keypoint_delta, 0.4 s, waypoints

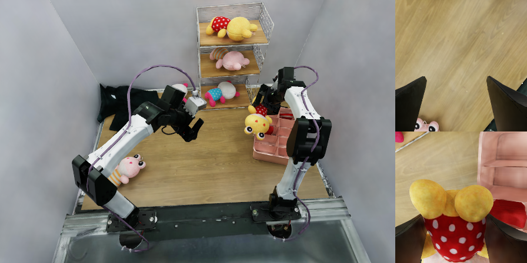R 278 768 650, -28 83 48, 88 43 -23, 69. L -51 688 480, 53 75 40, 60 0 -80, 81. Camera 935, -2 83 56, 100 3 0

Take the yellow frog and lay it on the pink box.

R554507495523512486453477516 L500497500504498499499498506
